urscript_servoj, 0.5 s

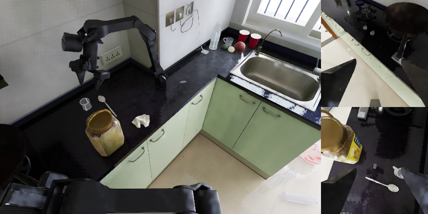R joints 30 101 105 -70 -13 -26, 333 -145 243, 23 40 -89, 86 -52 -1, 85. L joints 0 69 73 -46 1 0, 345 380 280, 75 -2 -67, -2 -100 0, 86. Camera 23 465 792, -1 -65 -76, -100 3 -1
servoj([0.5225, 1.7678, 1.8385, -1.2168, -0.2349, -0.4504]) # right
rq_move(2) # right
servoj([-0.0078, 1.2085, 1.2735, -0.7957, 0.0108, 0.0068]) # left
rq_move(0) # left

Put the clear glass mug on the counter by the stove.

servoj([0.2352, 1.9425, 1.6488, -1.0510, -0.3604, -0.9206]) # right
rq_move(0) # right
